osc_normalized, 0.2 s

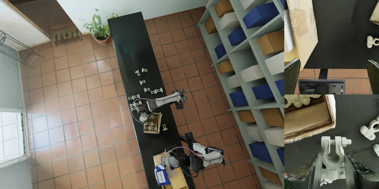R 350 -199 178, 18 24 -95, 80 -59 0, 28. L 277 175 329, 52 1 -85, -1 -100 -1, 87. Camera 411 -145 1331, -4 -17 -98, -97 25 0

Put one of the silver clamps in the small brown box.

[-0.021, 0.172, -0.020, 0.002, -0.001, 0.163, 1.00, 0.000, 0.000, 0.000, 0.000, 0.000, 0.000, -1.00]
